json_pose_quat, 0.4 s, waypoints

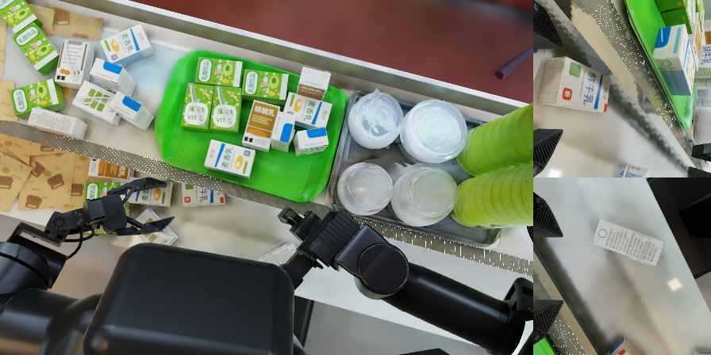R 196 -108 152, 6 19 -98, 47 86 20, 66. L 186 204 62, 46 -77 -43, -86 -51 0, 81. Camera 165 -42 1144, 12 3 -99, 25 -97 0
{"right": {"position": [0.196, -0.108, 0.152], "rotation": [0.005, 0.244, 0.965, 0.101], "gripper": 0.066}, "left": {"position": [0.186, 0.204, 0.062], "rotation": [0.263, 0.736, -0.419, 0.462], "gripper": 0.081}}

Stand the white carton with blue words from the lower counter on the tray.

{"right": {"position": [0.138, -0.111, 0.112], "rotation": [-0.184, 0.392, 0.897, 0.087], "gripper": 0.065}, "left": {"gripper": 0.082}}
